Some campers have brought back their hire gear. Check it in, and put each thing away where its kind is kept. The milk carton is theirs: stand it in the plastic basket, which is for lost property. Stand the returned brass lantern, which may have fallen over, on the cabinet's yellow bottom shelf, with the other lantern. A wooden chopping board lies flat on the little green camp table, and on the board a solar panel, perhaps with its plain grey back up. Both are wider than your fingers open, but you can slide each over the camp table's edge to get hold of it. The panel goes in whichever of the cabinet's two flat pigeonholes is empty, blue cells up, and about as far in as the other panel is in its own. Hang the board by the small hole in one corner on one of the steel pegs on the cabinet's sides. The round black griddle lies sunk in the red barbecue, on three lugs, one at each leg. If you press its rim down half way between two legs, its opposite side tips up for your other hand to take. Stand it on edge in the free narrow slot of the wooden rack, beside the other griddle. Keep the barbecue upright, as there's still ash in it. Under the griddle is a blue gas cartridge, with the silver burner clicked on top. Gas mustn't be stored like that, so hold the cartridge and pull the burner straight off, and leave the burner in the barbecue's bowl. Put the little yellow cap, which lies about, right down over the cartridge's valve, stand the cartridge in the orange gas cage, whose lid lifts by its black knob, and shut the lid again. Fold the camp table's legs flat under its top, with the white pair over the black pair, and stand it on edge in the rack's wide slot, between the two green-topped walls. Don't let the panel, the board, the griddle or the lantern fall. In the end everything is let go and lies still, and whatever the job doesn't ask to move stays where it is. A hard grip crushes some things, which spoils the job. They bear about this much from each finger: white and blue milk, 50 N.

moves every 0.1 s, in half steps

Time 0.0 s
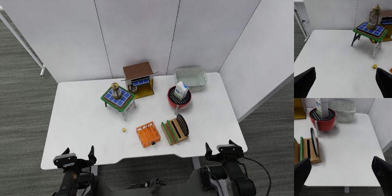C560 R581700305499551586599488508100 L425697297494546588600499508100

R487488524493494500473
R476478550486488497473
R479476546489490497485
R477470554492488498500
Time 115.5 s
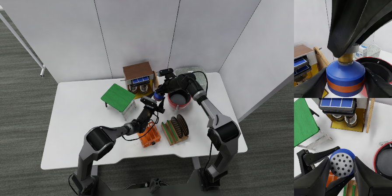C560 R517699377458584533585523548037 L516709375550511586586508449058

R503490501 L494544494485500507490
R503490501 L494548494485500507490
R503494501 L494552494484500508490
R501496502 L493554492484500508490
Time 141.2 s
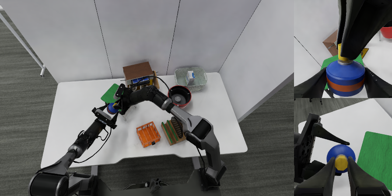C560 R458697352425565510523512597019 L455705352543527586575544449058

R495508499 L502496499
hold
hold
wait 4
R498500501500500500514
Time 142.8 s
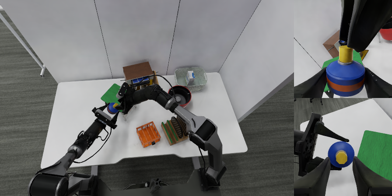C560 R463693351425565510523513596036 L455704352544525586574544449058

R583460471497516490500 L498504501
R571474474497516490500 L498504501
R567494471497522488500 L498504501
R567512464496528486500 L498504501
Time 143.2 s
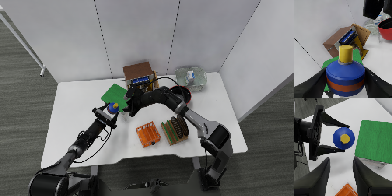C560 R474691345430569515533514593036 L455704352544525586574544449058

R561514465497528488500
R561518465500528488500
R563522464498530489500
R563526464499530491500
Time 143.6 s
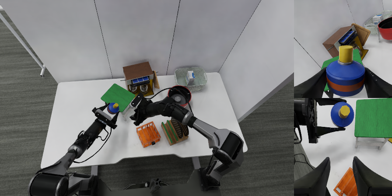C560 R483696337438575522548513587036 L455704352544526586574544449058

R561530465499532491500
R562534467499530491500
R564536466499530491500
R547518481501522495500
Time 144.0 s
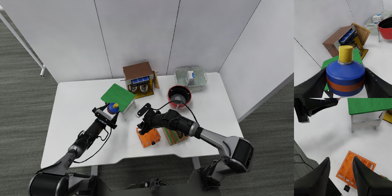C560 R492704330447580529561512578036 L455705352544526586574544449058

R545520482501522497500
R550526479501522497500
R558536472500526496500
R542522484501520497500
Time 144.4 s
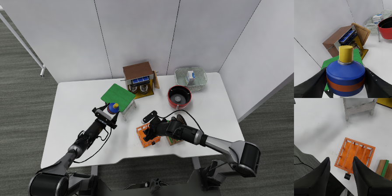C560 R500711324454582533570511570036 L455705352544526586574544449058

R543524486501520497500
R547530481500522496500
R554542474499526494500
R540526485500520496500
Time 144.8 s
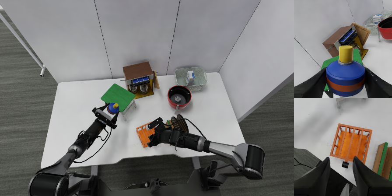C560 R507718319461585536578510562036 L455705352544526586574544449058

R530532489500522493500
R525538487499522491500
R526544484498524489500
R524538493498520489500
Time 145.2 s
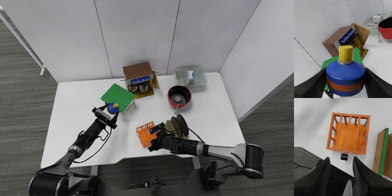C560 R509724315466586538584509553036 L455705352544526586574544449058

R517534497499518487500
R509532499501516486500
R505530501501514486500
R505522504503514489500
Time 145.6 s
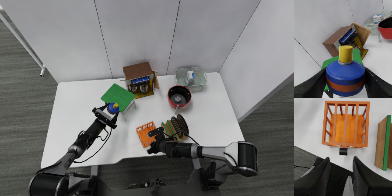C560 R510731313475589538588505547036 L455705352544526586574544449058

R502514508504512491500
R501508509505510492500
R501508509505510492500
R502508508505510492500
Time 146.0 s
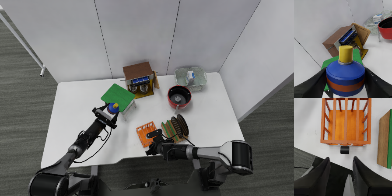C560 R509734311478590538590503544036 L455705352544526586574544449058

R501506509503510493500
R502500511504508495500
R504496514504506495500
R506492513505504497500
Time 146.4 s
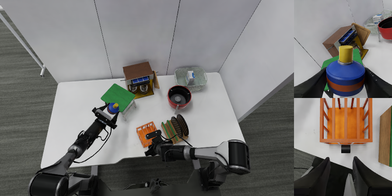C560 R509735311480590538591503542036 L455705352544526586574544449058

R506492513505504497500
R506492513505504497500
R507492515505504497500
R505494511
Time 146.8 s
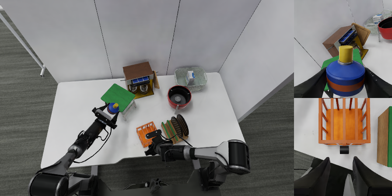C560 R509734312481590540591501541036 L455705352544526586574544449058

R502496508
R500498504
hold
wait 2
R500512507
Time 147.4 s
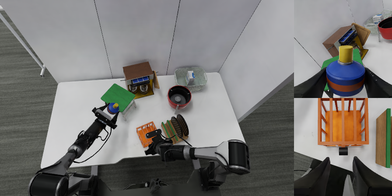C560 R509734313482590541591500541036 L455705352544526586574544449058

R500522516501502497500
R498532520
R494536520
R492536517
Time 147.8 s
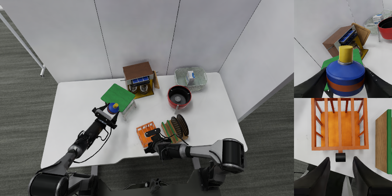C560 R509738316484590542592498539036 L455705352544526586574544449058

R493538516
R498528508
R499518503
R502508499
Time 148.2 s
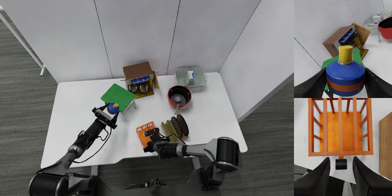C560 R508742318484589542592498540036 L455705352544526586574544449058

R503506498
R503506498497500499495
R504506500497500499495
R503506498498498501490
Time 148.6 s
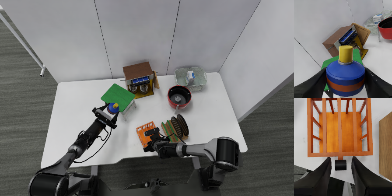C560 R508742318484590541592498539029 L455705352544526586574544449058

R502504496498498501490
R501502497500500500490
R500498500500500500490
R500498500500500500490
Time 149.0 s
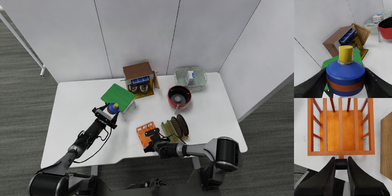C560 R508743317483590541592499540018 L455705352544526586574544449058

R500498500500500500491
R500498500500500500495
R500498500500500500495
R501474502502500499495
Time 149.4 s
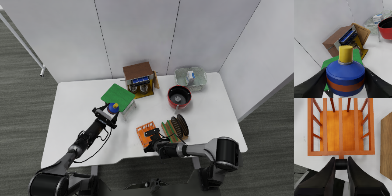C560 R508743317483590541592499540018 L455705352544526586574544449058

R499450503502500499505
R497432511
R496422516503500501500
R493422523
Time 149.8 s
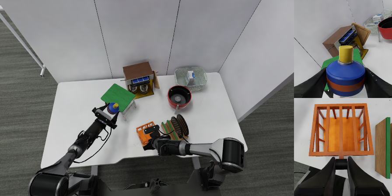C560 R507732319483590541592499540018 L455705352544526586574544449058

R490424530505500501500
R485428537505498501500
R484430543505498501500
R481434549505498501500
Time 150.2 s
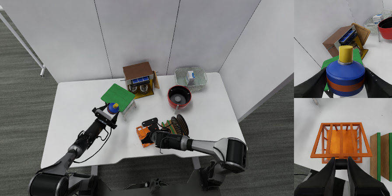C560 R505723324482589542592499540018 L455705352544526586574544449058

R478440553
R478452556504500502500
R476458557
R474466561504500502500
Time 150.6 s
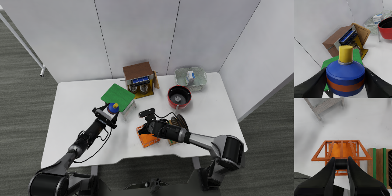C560 R501715334481588544592499540018 L455705352544526586574544449058

R474470565
R475480562
R477486558503500501500
R481492549
